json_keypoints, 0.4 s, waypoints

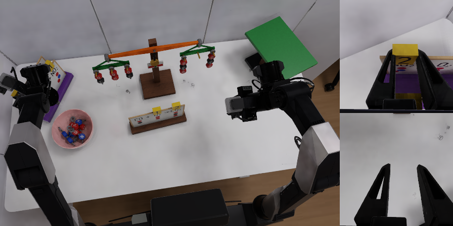R 328 -217 181, 22 50 -84, 97 0 26, 31. L 493 483 150, 38 78 -50, 89 -45 -1, 27. Camera 84 16 944, 32 -5 -95, -15 -99 0
{"right": {"points": [301.2, -277.3, 281.2, 303.4, -217.1, 174.3, 352.8, -217.2, 187.5]}, "left": {"points": [446.8, 389.7, 210.1, 513.9, 472.4, 149.9, 471.7, 493.5, 150.3]}}

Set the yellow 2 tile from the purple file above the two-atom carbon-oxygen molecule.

{"right": {"points": [267.1, -287.6, 307.8, 282.0, -242.2, 194.6, 331.0, -242.2, 213.2]}, "left": {"points": [447.4, 389.8, 243.3, 502.8, 478.5, 183.7, 484.9, 487.5, 183.8]}}
